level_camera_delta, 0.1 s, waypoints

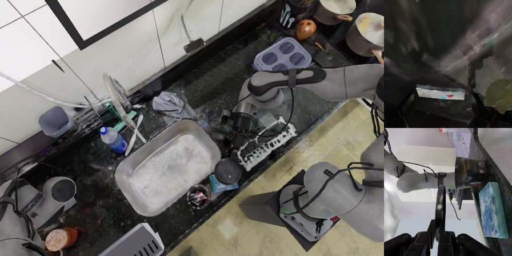R 163 902 182, -31 3 -95, 1 100 3, 10. L -616 1017 73, -62 78 8, -13 0 -99, 83. Camera 1027, 0 95 32, 100 0 0

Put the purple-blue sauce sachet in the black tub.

R500501501501500500491 L498501501501499501501
